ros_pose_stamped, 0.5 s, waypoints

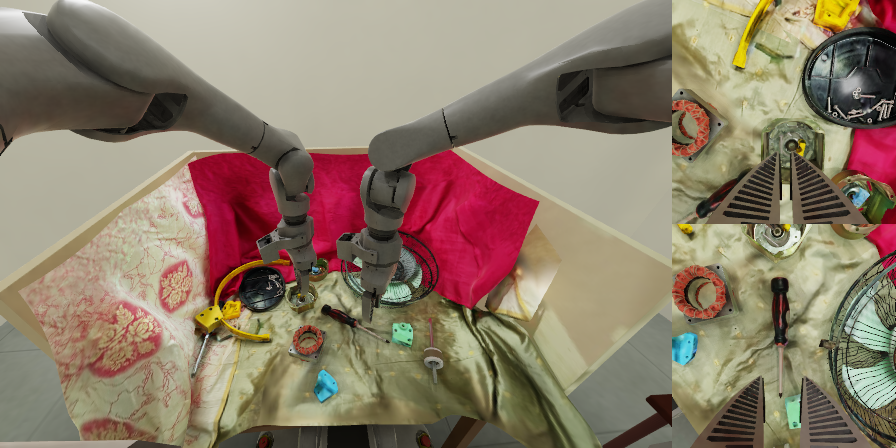R 285 -67 93, 0 0 -100, 86 -51 0, 44. L 378 120 69, 0 0 -100, 90 43 0, 11. Base. Camera -118 25 614, 84 0 -54, -1 -100 0
right_pose: {position: {x: 0.2852, y: -0.0666, z: 0.0934}, orientation: {x: -0.870, y: -0.494, z: 0.001, w: 0.000}}
right_gripper: {position: 0.0440}
left_pose: {position: {x: 0.3778, y: 0.1196, z: 0.0692}, orientation: {x: 0.533, y: 0.846, z: 0.000, w: 0.002}}
left_gripper: {position: 0.0107}
base: {forward: 0.0000, left: 0.0000, turn_left: 0.000}

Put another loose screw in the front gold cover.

right_pose: {position: {x: 0.2853, y: -0.0665, z: 0.0934}, orientation: {x: -0.869, y: -0.494, z: 0.001, w: 0.000}}
right_gripper: {position: 0.0448}
left_pose: {position: {x: 0.4071, y: 0.2183, z: 0.0708}, orientation: {x: 0.532, y: 0.847, z: 0.001, w: -0.002}}
left_gripper: {position: 0.0101}
base: {forward: 0.0000, left: 0.0000, turn_left: 0.001}
